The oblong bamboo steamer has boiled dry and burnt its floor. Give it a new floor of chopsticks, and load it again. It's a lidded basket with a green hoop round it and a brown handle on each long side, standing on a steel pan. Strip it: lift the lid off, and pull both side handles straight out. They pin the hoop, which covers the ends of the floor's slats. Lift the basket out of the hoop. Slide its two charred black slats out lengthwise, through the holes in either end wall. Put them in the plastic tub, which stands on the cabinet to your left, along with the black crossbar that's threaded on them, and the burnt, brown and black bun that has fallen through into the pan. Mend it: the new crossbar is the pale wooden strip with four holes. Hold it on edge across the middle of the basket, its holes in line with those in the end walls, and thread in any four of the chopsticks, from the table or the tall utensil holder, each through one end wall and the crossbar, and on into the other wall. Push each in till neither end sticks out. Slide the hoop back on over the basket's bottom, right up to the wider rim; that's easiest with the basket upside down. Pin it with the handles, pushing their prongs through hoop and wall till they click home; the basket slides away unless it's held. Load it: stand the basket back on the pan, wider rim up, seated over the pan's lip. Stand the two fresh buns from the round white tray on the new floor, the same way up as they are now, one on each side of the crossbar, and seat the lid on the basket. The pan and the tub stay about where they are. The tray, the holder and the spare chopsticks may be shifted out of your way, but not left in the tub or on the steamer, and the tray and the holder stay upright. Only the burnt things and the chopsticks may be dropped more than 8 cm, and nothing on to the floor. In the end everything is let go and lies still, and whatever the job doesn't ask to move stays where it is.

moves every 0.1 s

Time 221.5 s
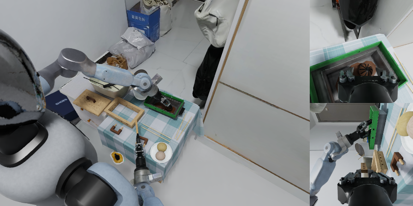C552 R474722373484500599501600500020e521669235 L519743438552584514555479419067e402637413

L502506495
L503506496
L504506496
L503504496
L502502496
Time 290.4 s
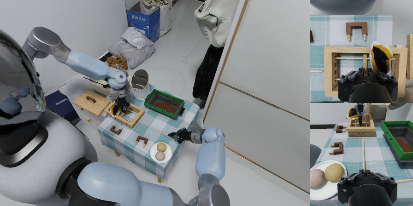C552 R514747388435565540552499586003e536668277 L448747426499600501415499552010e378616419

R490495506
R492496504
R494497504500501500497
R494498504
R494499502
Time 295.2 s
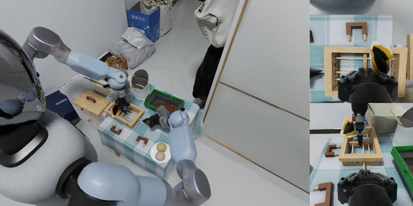C552 R476746411436565540553500585003e527679292 L448747426499600501415499552010e378616419

R490499506
R493499504
R493499504
R494499503
R493499504
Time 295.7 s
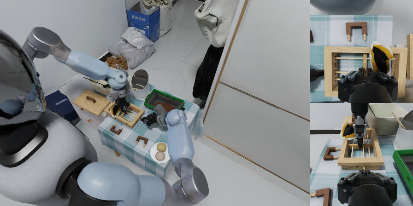C552 R473746413436565540553499585003e525679294 L448747426499600501415499552010e378616419

R494499503
R496499502
R498499500
R498499500
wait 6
R499499500500500501514
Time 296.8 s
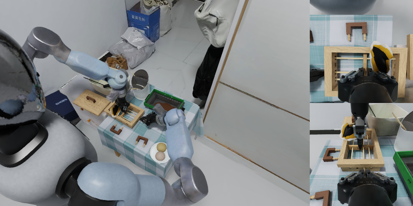C552 R472746414436565540553499585004e525680294 L448747426499600501415499552010e378616419

R499500500500500501508
R499500500500500500505
R502501500
R502501500
R502501501
R507501497
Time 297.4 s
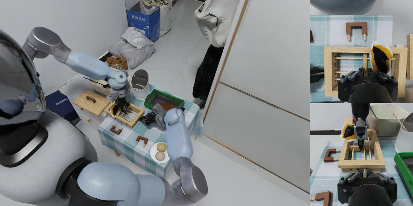C552 R471745414435565540552499585011e525680294 L448747426499600501415499552010e378616419

R511502495500500501500
R514503494
R511503496
R509501497
R508501497
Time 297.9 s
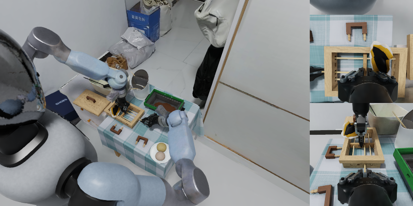C552 R474746411435564540552500586011e526679293 L448747426499600501415499552010e378616419

R509501497
R509501497
R510501497501500500500
R510501497
R508501498
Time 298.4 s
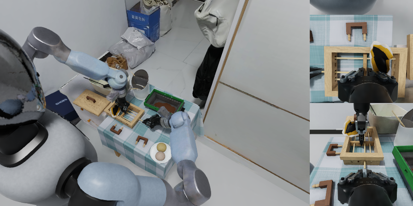C552 R477746410434564540551499586011e527679291 L448747426499600501415499552010e378616419

R505501500
R504500500
R503500500
R503500500
R503500500
R503500501
R503500501
R503500500
R503500500
R503500500
R503500501
R503500501
R502500500
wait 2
R500499501500500500494
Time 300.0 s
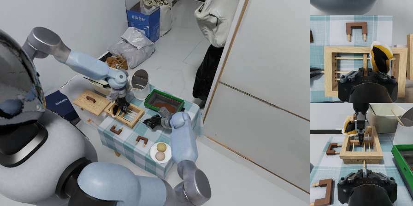C552 R478747410434564540551499586010e527679291 L448747426499600501415499552010e378616419

R498499502500500500494
R493499505
R489499508
R489500508
R492501506
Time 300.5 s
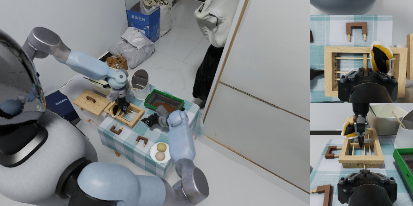C552 R474746412434564540551499586001e526679293 L448747426499600501415499552010e378616419

R494501505
R497501503
R497501503
R496501504
R494500505
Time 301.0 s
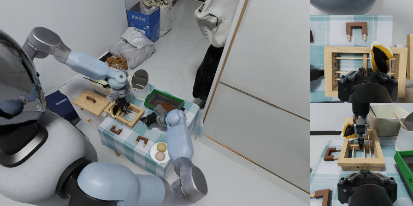C552 R472746414434564540551499586001e525680294 L448747426499600501415499552010e378616419

R495500504
R497501503
R498501502
R498501501
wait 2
R509495494
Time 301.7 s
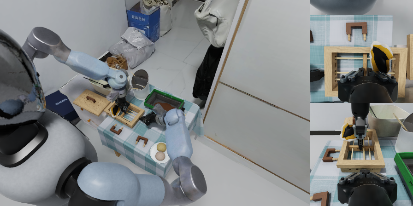C552 R471746414434564540551499586001e525680294 L448747426499600501415499552010e378616419

R520490487
R530487484500505500500
R530486485500510500500
R524490484500514500500
R521491487500517500500
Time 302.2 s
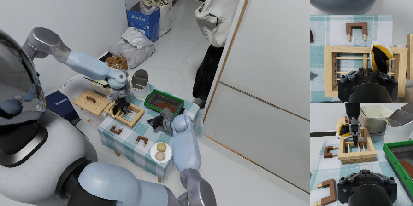C552 R484741407442565550565499576001e529677280 L448747426499600501415499552010e378616419

R519492486500518501500
R518491487501518500500e494503459
R519493486500517500500e492503461
R517492487500517501500
R521493487501518500500
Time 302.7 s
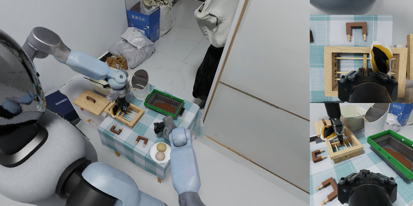C552 R495738401462564566587500550001e526678261 L448747426499600501415499552010e378616419

R519493486501518500500
R519495486500518500500
R519495487500517500500
R520497486500517500500e493496477
R520498486500518500500e493496480
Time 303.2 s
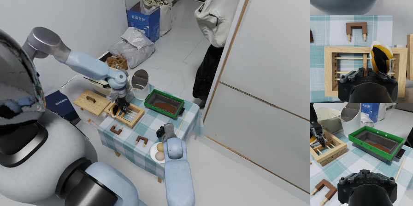C552 R505737396484564575598500522001e521679249 L448747426499600501415499552010e378616419

R520499486500518500500
R519500487500518500500
R519501487500518500500
R519501487500518500500e490502490
R518502488500516501500e496499493
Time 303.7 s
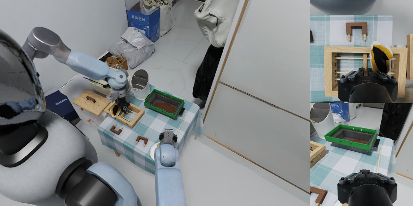C552 R517738388512565575599499485001e513682241 L448747426499600501415499552010e378616419

R514502490500512500500
R511502492500511500500
R506499496500506500500
R506499497500505500500e511492501
R509500496500506500500e514490502
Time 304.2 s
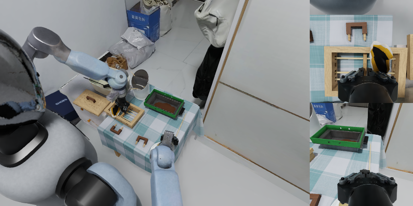C552 R522739385524565572595499469001e511683240 L448747426499600501415499552010e378616419

R507500497500505499500
R506499497501505500500
R505500497501504500500e506496501
R507500497500505500500e510494502
R507500497499504500500
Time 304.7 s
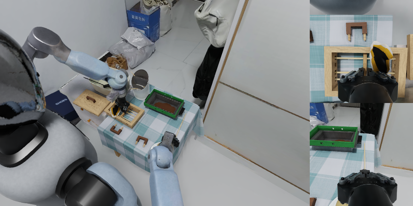C552 R525740383530565570592499461001e514681241 L448747426499600501415499552010e378616419

R504499499
R502498500
R502498500e505497501
R502498500e505497501
R502498500
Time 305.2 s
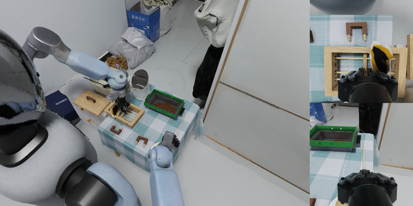C552 R525740383530565569592499461001e514681241 L448747426499600501415499552010e378616419

R502498500
R502498500
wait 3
R504508506501501499515
R505514510501501499515
R502516507499500501511
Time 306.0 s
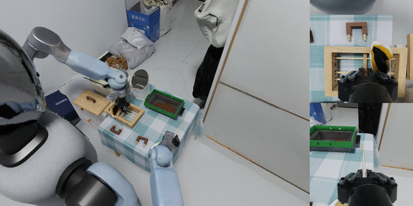C552 R526742385531564570592499460014e514682243 L448747426499600501415499552010e378616419

R503512506e506500509
R503511506e507499509
R503512505
R502510504
R501507503
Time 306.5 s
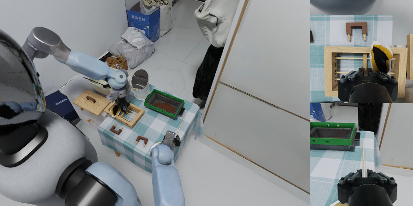C552 R528747388531565569592499460015e516683247 L448747426499600501415499552010e378616419

R501506501
R500507501e505497503
R498508501e505497503
R500508499
R501506499
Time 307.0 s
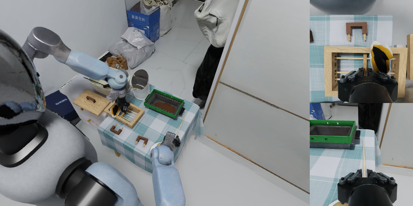C552 R528750388531565569592499460015e517682248 L448747426499600501415499552010e378616419

R500503500
hold
hold
hold
R499501500500500500484
R499501500500500500484
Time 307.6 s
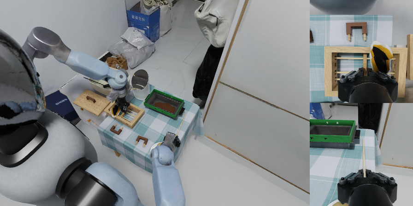C552 R528750388531565569592499460006e517682248 L448747426499600501415499552010e378616419

R500501500500500500492
hold
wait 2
R500486500
R500473499
R500463501501499499497
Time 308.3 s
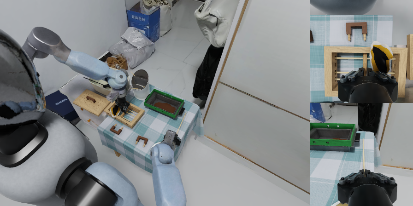C552 R528744388531565569592499460003e518680247 L448747426499600501415499552010e378616419

R499463501501497499497
R497464500501492500497
R497463500501488500497
R497474499500484499497e530458492
R495484499501482499497e529457494
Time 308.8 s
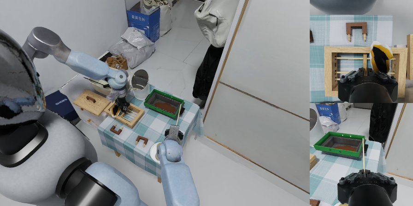C552 R525729388516564575598500480003e528667243 L448747426499600501415499552010e378616419

R496494496500482499497
R496498496499482499497
R498499497499483499497
R499500497500483500497
R498501496500483500497
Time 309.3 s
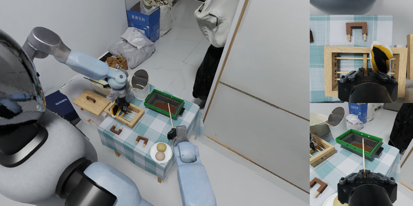C552 R521727387491564576599500511003e535655242 L448747426499600501415499552010e378616419

R500502496500483499497
R498501497500483499497
R499502497499483499497
R499503497500483499497
R499504499500483500497
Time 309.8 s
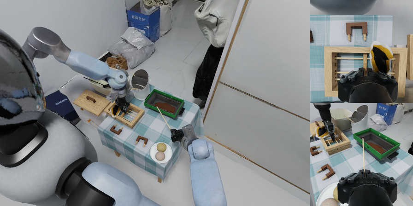C552 R518728385467564569590499544003e538653246 L448747426499600501415499552010e378616419

R498511498499483500497
R499514499500483500497
R498521498500483500497
R499524498500484500497
R501515499500491500497
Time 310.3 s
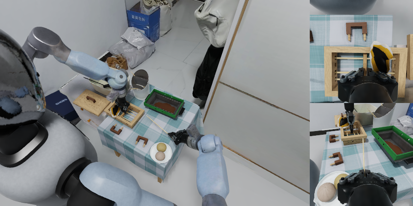C552 R514736383446564554570499571003e538660258 L448747426499600501415499552010e378616419

R502513500500492499497
R499514499500489499497
R498514500500491500497
R501509499500495500497
R501508499499496500497e496509509
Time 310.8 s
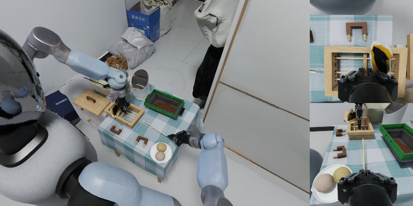C552 R513743383439565545558499581003e538664266 L448747426499600501415499552010e378616419

R500508500500496500497e496509509
R499506502501497501497
R501507499500497500497
R500506500500497500497
R500506500500497500497
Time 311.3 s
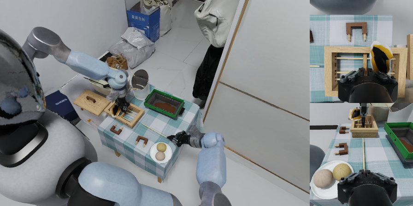C552 R513746383435564541553499585003e537667270 L448747426499600501415499552010e378616419

R500505500
R500503500
hold
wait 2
R494498502
R490496504
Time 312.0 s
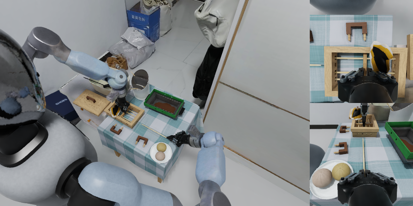C552 R512747383435564541552499585003e536667271 L448747426499600501415499552010e378616419

R488496504
R491497504
R492498503
R493498503
R494499503
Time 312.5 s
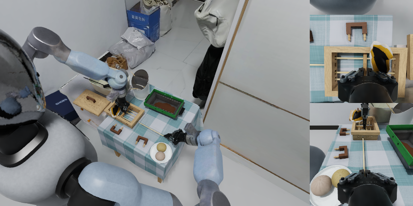C552 R508746385435564541552498585003e536668271 L448747426499600501415499552010e378616419

R494500503
R494500503
R496499502
R498499501
R499500500
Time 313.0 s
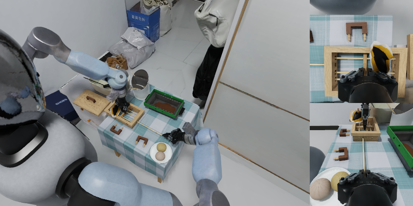C552 R506745386435564540552499586003e536668272 L448747426499600501415499552010e378616419

hold
hold
hold
R499501501
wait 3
R500500501
hold
hold
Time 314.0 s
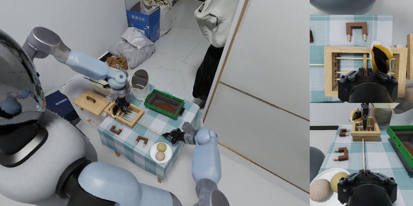C552 R506746386435564540552499585003e536668272 L448747426499600501415499552010e378616419

R499500501
hold
R499499501
R499499501
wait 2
R497499502
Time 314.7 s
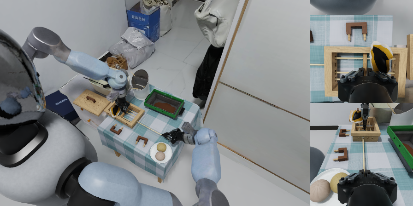C552 R505746387435565540552499585003e536668272 L448747426499600501415499552010e378616419

R495499503
R495499502
R498499501
hold
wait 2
R489500507
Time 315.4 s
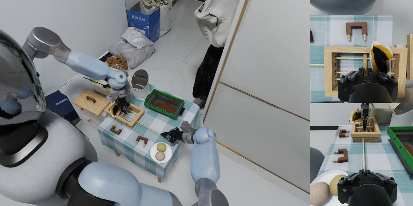C552 R503746388435565541552499585003e535669273 L448747426499600501415499552010e378616419

R478500513
R471499517
R473498516
R474498516
R474499516
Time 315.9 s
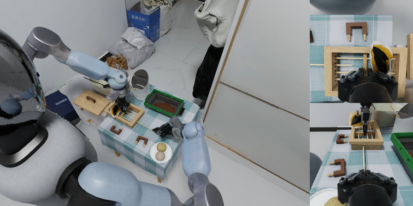C552 R492746395435565540552499585003e533672278 L448747426499600501415499552010e378616419

R480499512
R486498508
R489499506e494507503
R488499507e493508504
R482499510
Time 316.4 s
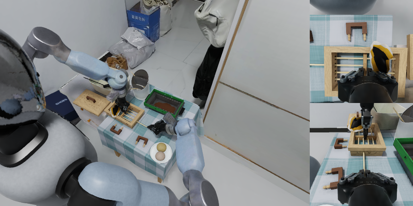C552 R484746400435565540552499585003e531676281 L448747426499600501415499552010e378616419

R478499513
R476499513
R481499511
R485499509
R491499505
